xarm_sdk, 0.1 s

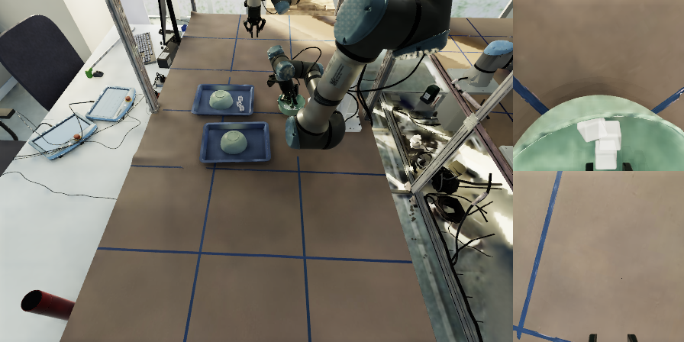R 449 -506 177, 0 0 -100, -97 -25 0, 30. L 219 -21 50, -38 8 -92, -58 -79 17, 30. Camera 382 1126 999, 2 -59 -81, -100 -3 0
right.set_servo_cartesian([448.5, -506.1, 177.2, -180.0, 0.0, -75.7])
right.set_gripper_position(292)
left.set_servo_cartesian([218.7, -20.5, 49.9, 169.6, 20.3, -39.9])
left.set_gripper_position(288)

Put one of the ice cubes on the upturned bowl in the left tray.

right.set_servo_cartesian([448.5, -506.3, 177.3, -180.0, -0.1, -75.7])
right.set_gripper_position(290)
left.set_servo_cartesian([213.9, -18.7, 36.9, 169.7, 20.3, -39.8])
left.set_gripper_position(290)
